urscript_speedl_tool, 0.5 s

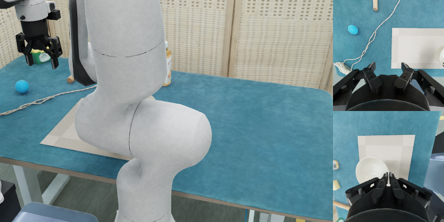R -106 613 949, 6 98 17, -23 18 -96, 5. L -394 518 1076, 1 100 1, 96 -1 -27, 80. Camera 739, 0 54 84, 100 0 0

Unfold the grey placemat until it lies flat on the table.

speedl(in_tool([-0.081, -0.005, 0.042, -0.01, 0.01, 0.00]), a=5) # right
rq_move(255) # right
speedl(in_tool([0.000, 0.000, 0.000, 0.00, 0.00, 0.00]), a=5) # left
rq_move(14) # left
